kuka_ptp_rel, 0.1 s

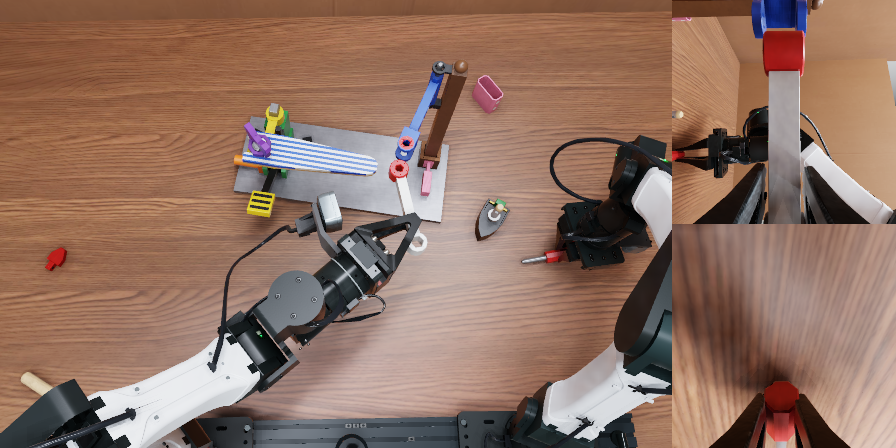R joints -22 107 65 -55 -7 59, 276 -347 23, -7 14 -99, -99 -14 5, 17. L joints -53 76 27 50 -2 -88, 252 -65 246, 63 -77 1, -2 0 100, 20. Camera 27 32 912, 33 -1 -95, -2 -100 0

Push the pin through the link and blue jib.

R: PTP_REL {A1 0.44, A2 -1.66, A3 1.34, A4 -2.11, A5 -0.12, A6 -0.51}
R: GRIP(0.4)
L: GRIP(0.0)
